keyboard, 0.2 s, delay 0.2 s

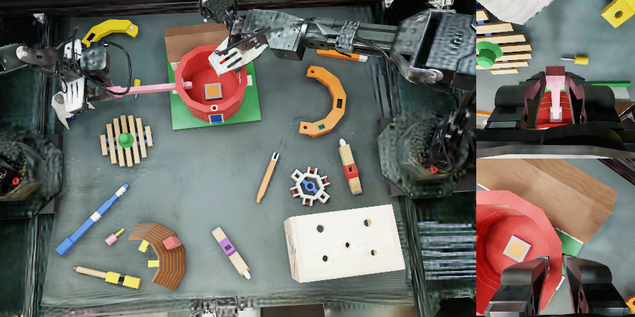R 3 813 416, -14 97 20, 81 -1 59, 14. L -288 820 349, 50 86 5, -10 0 99, 21. Camera 901, 0 97 23, 100 0 0

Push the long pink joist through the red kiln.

R> x14 L> d8 w1 x21
